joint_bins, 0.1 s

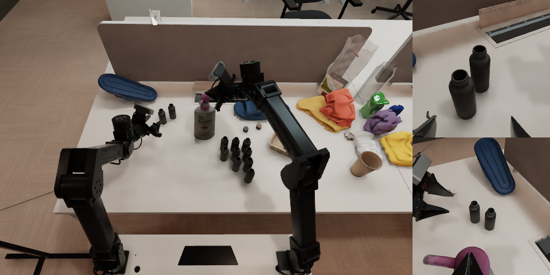R joints 20 125 131 -39 -40 -25, 513 2 276, 36 82 -44, 91 -40 0, 0. L joints 2 110 59 29 26 12, 523 227 106, 83 -44 -35, -47 -88 1, 54. Camera -85 21 863, 57 -2 -82, 0 -100 2

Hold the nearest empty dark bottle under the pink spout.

128 128 128 128 128 128 0 127 130 131 127 127 128 157
